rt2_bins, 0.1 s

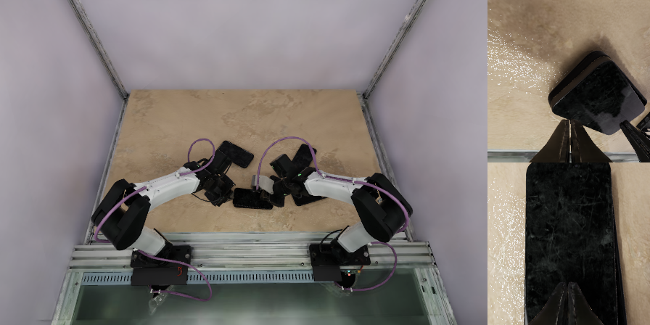R 202 -50 40, 5 54 -84, 99 -16 -5, 0. L 197 70 61, 4 -43 -90, 64 -68 35, 0. Camera -172 34 970, 49 -1 -87, -1 -100 1

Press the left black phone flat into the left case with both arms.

0 128 128 127 128 128 128 255 128 127 123 129 128 128 255
